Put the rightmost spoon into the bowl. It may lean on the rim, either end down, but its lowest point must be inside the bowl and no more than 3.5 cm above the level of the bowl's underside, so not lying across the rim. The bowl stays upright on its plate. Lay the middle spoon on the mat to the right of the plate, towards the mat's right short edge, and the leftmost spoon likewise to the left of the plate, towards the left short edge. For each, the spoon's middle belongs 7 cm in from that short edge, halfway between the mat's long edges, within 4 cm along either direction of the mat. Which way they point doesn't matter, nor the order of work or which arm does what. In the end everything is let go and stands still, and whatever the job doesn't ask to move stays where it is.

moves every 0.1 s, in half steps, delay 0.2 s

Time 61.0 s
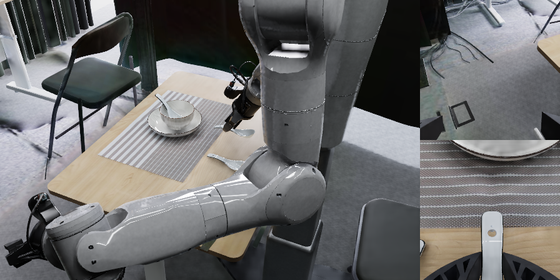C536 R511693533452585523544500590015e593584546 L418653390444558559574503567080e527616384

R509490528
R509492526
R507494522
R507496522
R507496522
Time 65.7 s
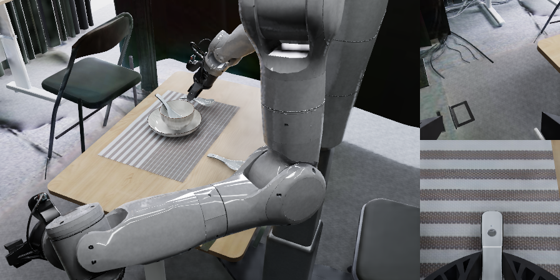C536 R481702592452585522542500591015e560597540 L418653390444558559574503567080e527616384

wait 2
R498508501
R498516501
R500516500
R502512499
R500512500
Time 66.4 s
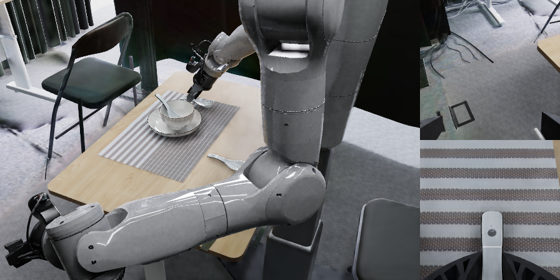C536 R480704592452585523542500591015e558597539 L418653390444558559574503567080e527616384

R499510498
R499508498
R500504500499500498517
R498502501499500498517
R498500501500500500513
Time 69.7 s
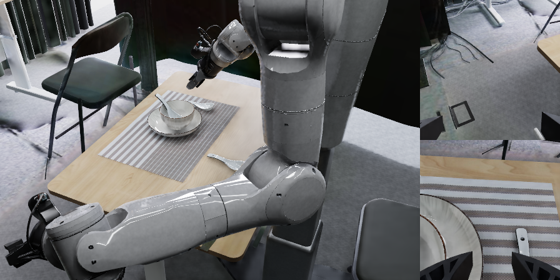C536 R483679576443576532541493591029e583583550 L418653390444558559574503567080e527616384

R529486451496500498500e518476507
R519494469e511486504
R508498487e504494502
R502500496
hold
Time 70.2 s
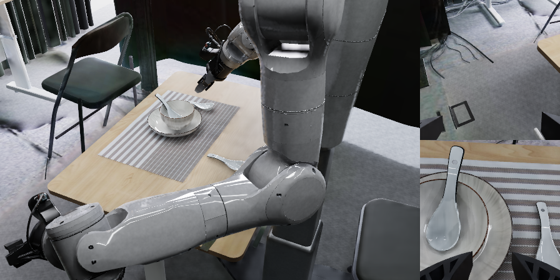C536 R490675564444578530541495591029e588577552 L418653390444558559574503567080e527616384

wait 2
R502510486497502500500e498506497
R510532450493506498500e491520492
R521560397488510494500e484540482
R534578351483514487500e475556473
R547580324481516484500e471564467
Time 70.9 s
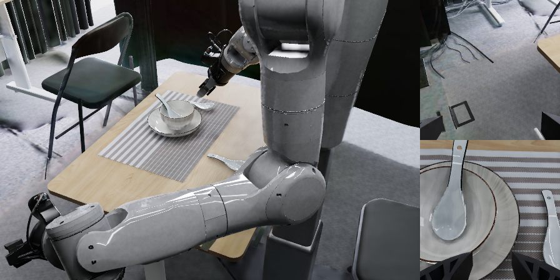C536 R492680558447579530544496590029e587580551 L418653390444558559574503567080e527616384

R553568316483512483500e468562464
R559552327484510482500e471554464
R553534359488506484500e475542469
R533518411492502489500e483526480
R510506463e492510493
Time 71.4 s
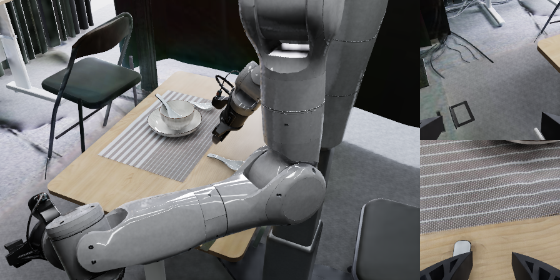C536 R506697518463590525556500583029e581593543 L418653390444558559574503567080e527616384

R497498492
R496498501
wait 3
R494506502
R492514503
R491516504500502500500
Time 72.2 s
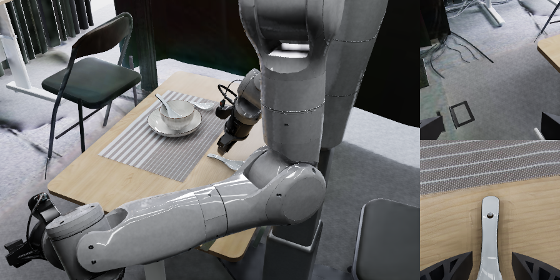C536 R509698510467592523556500583029e579596541 L418653390444558559574503567080e527616384

R492514503
R491512502
R492510503
R492510503501502502500
R492510503
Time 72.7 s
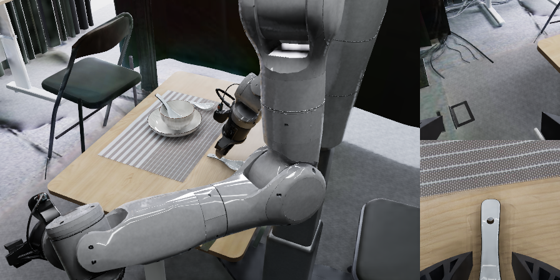C536 R508702511467592523557500582029e578597540 L418653390444558559574503567080e527616384

R494508502
R494506502
R494504502
R494504502
R495506504
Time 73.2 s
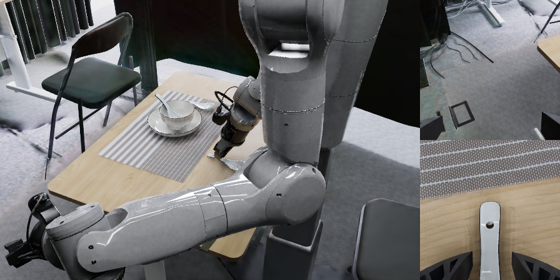C536 R507704511467591524557500582029e577599539 L418653390444558559574503567080e527616384

R494508502
R494508502
R492506503
R492506503
R494508502
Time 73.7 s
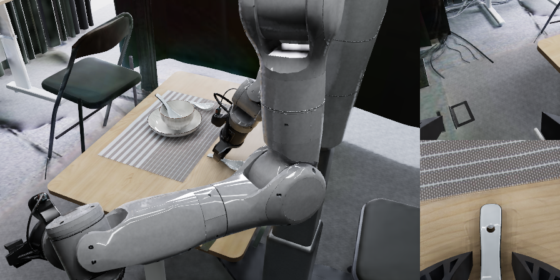C536 R506706512467591524558500582029e576599538 L418653390444558559574503567080e527616384

R496508501
R497504502
hold
hold
hold
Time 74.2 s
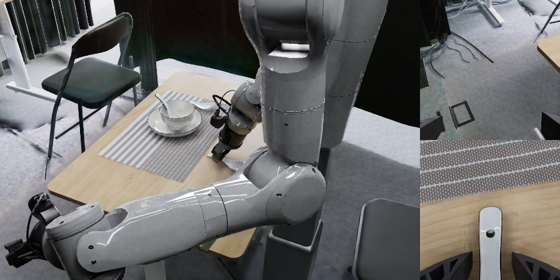C536 R505707512467591524558500582029e575600537 L418653390444558559574503567080e527616384

R497500500500500500471
R497500500500502500471
R497500500500502500484
R500500500500500500487
R500500500500500500487
R500498500500500500487
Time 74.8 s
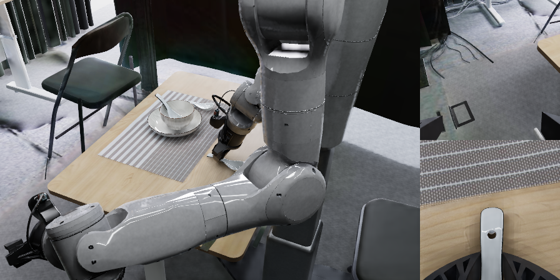C536 R505707512467591524558500582015e575600537 L418653390444558559574503567080e527616384

R500492500
R500488500
R501480502
R500472503
R498468501
R498478501
R500492500
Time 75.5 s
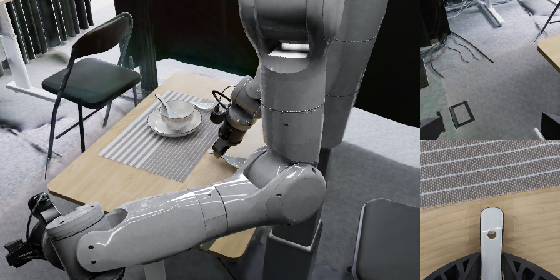C536 R505703512467591524558500582015e576598539 L418653390444558559574503567080e527616384

hold
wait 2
R486500505e496502498
R451502514502496506490e484510492
R405502526506492511490e464520482
R370502536508490511490e447528472
